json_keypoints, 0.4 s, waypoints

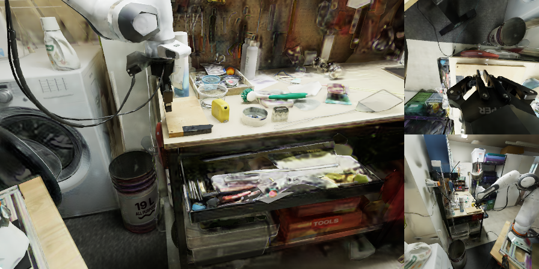R 544 44 65, 2 -1 -100, 46 89 0, 17. Camera 154 -569 416, 56 63 -54, 75 -66 -1
{"arm": {"points": [541.7, 45.3, 185.3, 535.9, 27.4, 65.4, 552.7, 59.9, 65.3]}}

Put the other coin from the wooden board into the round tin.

{"arm": {"points": [537.4, 46.4, 199.1, 532.2, 37.2, 79.1, 541.3, 55.0, 79.0]}}
